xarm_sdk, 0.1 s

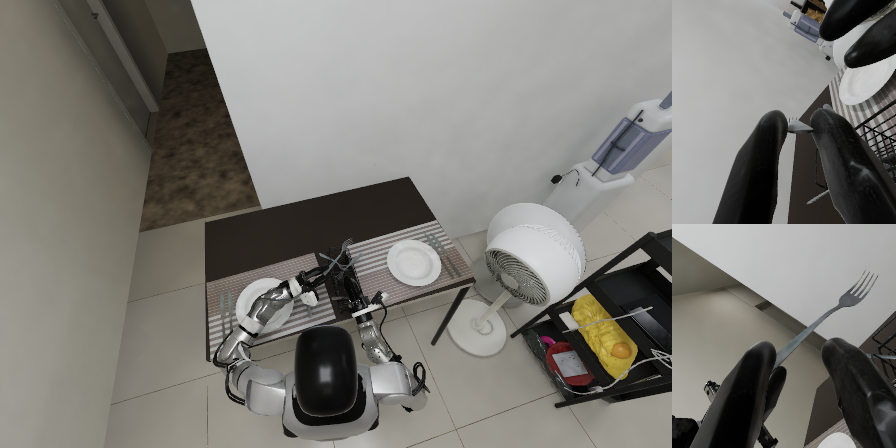R 297 -83 244, 91 25 33, 41 -39 -83, 28. L 325 -17 259, 42 -91 2, -40 -21 -89, 13. Camera -123 -26 1061, 62 -4 -79, -9 -100 -3
right.set_servo_cartesian([297.2, -82.9, 244.2, -68.4, -27.4, -84.7])
right.set_gripper_position(345)
left.set_servo_cartesian([325.4, -17.0, 258.8, -88.5, -27.1, -155.6])
left.set_gripper_position(161)

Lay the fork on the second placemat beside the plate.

right.set_servo_cartesian([298.1, -75.0, 244.0, -73.0, -24.8, -82.1])
right.set_gripper_position(354)
left.set_servo_cartesian([320.7, -19.7, 248.1, -84.9, -21.4, -157.0])
left.set_gripper_position(0)
